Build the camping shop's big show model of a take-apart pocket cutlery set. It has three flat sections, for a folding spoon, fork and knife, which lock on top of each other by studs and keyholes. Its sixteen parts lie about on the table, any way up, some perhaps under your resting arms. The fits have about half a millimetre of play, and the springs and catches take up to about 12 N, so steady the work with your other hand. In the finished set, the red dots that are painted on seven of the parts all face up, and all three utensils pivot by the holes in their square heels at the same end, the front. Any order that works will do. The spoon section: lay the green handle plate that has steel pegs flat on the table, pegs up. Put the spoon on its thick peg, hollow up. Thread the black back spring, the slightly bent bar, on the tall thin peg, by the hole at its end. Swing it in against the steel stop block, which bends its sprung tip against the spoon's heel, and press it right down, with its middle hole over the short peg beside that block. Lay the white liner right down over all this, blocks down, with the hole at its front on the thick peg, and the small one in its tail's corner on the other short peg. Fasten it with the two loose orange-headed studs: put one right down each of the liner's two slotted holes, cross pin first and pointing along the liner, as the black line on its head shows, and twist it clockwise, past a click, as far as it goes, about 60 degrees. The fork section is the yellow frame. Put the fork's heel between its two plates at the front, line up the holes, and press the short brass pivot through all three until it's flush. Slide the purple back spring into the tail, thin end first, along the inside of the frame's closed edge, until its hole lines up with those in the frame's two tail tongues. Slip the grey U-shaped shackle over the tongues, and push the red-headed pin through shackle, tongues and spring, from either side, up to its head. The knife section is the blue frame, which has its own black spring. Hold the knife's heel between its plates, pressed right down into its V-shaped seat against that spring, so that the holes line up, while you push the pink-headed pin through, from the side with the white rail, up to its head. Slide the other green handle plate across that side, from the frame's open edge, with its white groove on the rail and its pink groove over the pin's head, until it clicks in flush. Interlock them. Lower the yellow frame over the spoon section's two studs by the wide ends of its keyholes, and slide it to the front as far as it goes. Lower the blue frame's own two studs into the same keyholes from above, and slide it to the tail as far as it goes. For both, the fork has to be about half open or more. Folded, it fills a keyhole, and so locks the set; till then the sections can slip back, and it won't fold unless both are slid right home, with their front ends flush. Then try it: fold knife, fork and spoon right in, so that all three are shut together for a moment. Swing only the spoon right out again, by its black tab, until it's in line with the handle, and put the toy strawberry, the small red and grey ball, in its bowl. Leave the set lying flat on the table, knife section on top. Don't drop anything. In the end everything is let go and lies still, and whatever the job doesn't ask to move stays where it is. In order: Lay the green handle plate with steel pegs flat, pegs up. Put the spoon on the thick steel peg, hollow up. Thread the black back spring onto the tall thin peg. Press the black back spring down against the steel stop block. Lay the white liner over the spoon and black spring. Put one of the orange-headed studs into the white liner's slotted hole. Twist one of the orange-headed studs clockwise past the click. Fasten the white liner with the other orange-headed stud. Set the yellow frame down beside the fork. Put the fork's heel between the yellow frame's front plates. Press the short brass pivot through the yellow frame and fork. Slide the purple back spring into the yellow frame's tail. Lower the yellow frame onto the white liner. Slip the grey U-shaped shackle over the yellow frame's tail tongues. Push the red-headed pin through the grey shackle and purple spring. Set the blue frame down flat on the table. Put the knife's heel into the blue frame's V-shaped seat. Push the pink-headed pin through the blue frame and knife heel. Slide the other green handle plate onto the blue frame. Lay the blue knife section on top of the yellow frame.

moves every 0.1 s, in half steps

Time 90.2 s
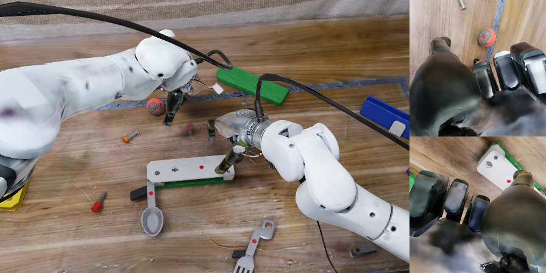C555 R507701378476597499515503401062e602660295 L479703408447585495527523593057e448598317

R570470519506496497500 L486500498507478491500
R566466519508496497500 L488502498507480491494
R569470515506496497500 L488502498507480491493
R571470515506496497500 L488504496507478491500
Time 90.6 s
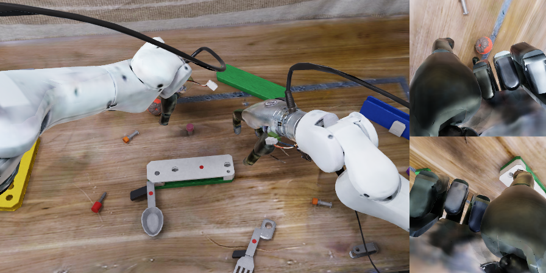C555 R523696381479598502519506402062e614652290 L475703408453588491512516598046e443597316

R549476512 L495504495503486492500
R549476512506496499500 L495504495503486492494
R557476512504492497500 L492504497507480491494
R576472520507494495500 L488506496507478491500
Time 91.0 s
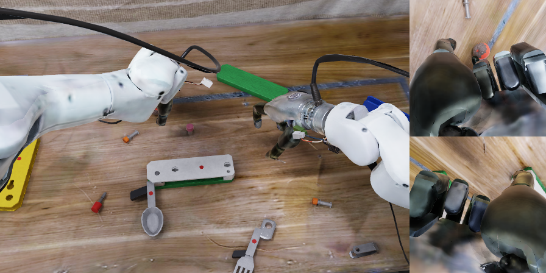C555 R533692382481598504523508403062e621645286 L473704408459591489500511599040e440598316

R546480516506498499500 L495506495503488494500
R549486512506498497500 L494504497505486495493
R557484510507494495500 L492502499507480491493
R578476520509494493500 L488506496507478491500
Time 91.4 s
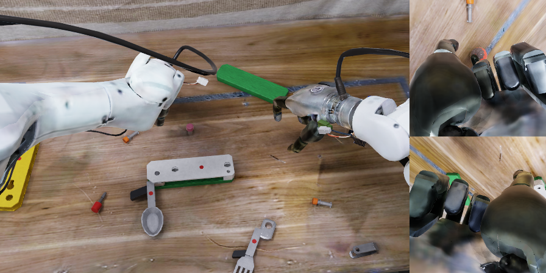C555 R544689384484598507527512404062e627638281 L471704407465593489488508599032e438600315

R551482515504496497500 L495506495503488494500
R551486515504496497500 L495506495505486493495
R559484512507492495500 L492504497507480491495
R578480518509492493500e514484470 L486506496507478491500
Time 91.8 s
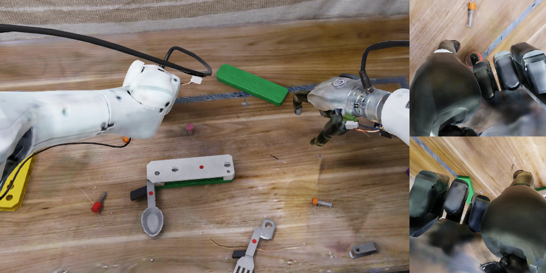C555 R553686386486599510532514406062e631631278 L469705407470595489478505597027e436602314

R576490520513488492500e508502469 L488508496508476489495
R570502521515486490500 L486506496508474489495
R556506518513486492500 L489508494505478491500
R533502510507494495500e497518490 L489508494508476489500
